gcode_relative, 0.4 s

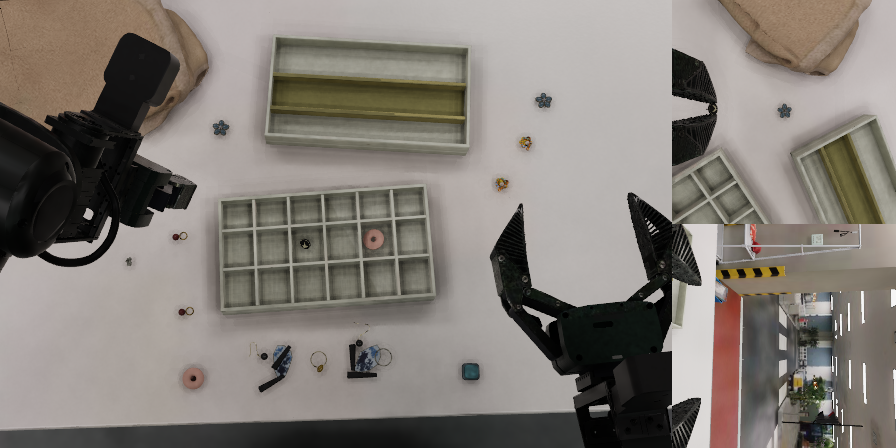R 387 -213 207, 100 7 -5, 7 -100 0, 95. L 452 166 56, 30 -17 -94, -50 -87 0, 12. Camera 157 3 943, 26 -1 -97, -4 -100 0

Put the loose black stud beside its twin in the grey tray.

T2 G91 G1 X-7.9 Y-16.0 Z3.2 A-0.1 B0.0 C0.0 S0.0
